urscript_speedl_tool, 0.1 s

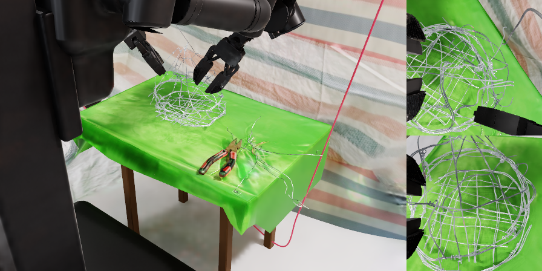R 1 624 1267, -56 83 5, 77 54 -33, 29. L -132 598 1338, 56 82 9, 16 0 -99, 30. Camera 755, 0 54 84, 100 0 0

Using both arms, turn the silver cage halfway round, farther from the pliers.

speedl(in_tool([-0.006, 0.004, -0.081, 0.00, 0.00, 0.00]), a=5) # right
rq_move(163) # right
speedl(in_tool([-0.002, 0.002, -0.031, 0.00, 0.00, 0.00]), a=5) # left
rq_move(162) # left
